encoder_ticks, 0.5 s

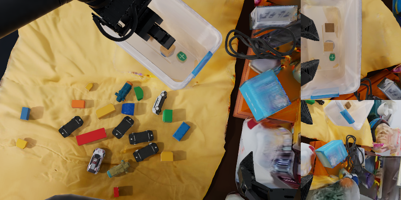R joints 60 -10 -4 -143 -6 25 4, 261 -230 226, 79 12 -60, 16 -99 1, 95. L joints -58 28 -70 -75 92 62 23, 473 50 155, 15 -30 -94, -51 -84 19, 40. Camera 165 6 993, 18 4 -98, 21 -98 0
2726,1932,2003,416,1977,2334,2088,95,1387,2362,1253,1200,3090,2753,2313,40

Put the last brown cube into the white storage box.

2726,1932,2003,416,1977,2334,2088,95,1387,2397,1339,1128,3168,2827,2407,80
